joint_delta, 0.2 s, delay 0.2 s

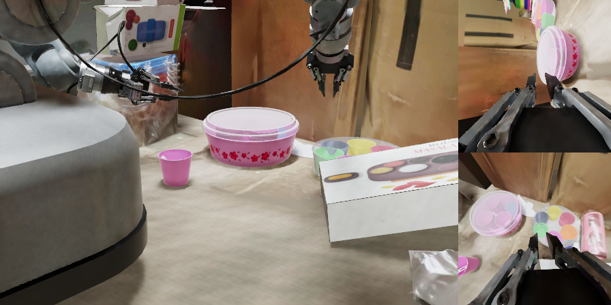R joints -15 25 -57 98 72 -17 8, 505 -239 218, 56 32 -76, 49 -87 0, 19. L joints 47 -37 58 -88 34 21 -42, 386 124 179, 82 -52 -24, -21 12 -97, 18. Camera -413 -821 451, 68 66 -33, 69 -72 0

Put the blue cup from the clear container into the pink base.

done
